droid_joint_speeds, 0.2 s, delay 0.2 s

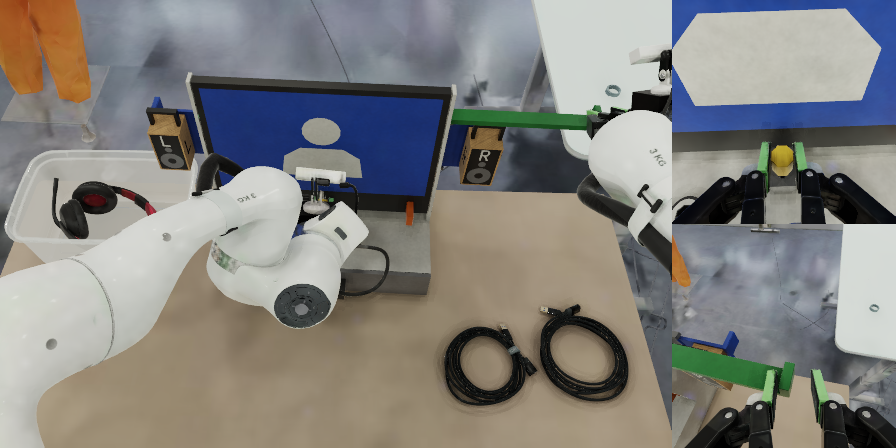R joints 30 -1 -33 -116 43 163 -49, 715 -449 339, 80 17 -58, 21 -98 0, 30. L joints -29 23 -8 -102 93 149 -106, 672 -8 149, 86 -2 -50, -3 -100 -1, 20. Camera 24 -54 1009, 58 2 -82, 3 -100 0

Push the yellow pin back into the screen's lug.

[0.00, 0.00, 0.00, 0.00, 0.00, 0.00, 0.00, 0.65, -0.01, 0.03, 0.01, 0.00, 0.07, 0.00, -0.07, 1.00]
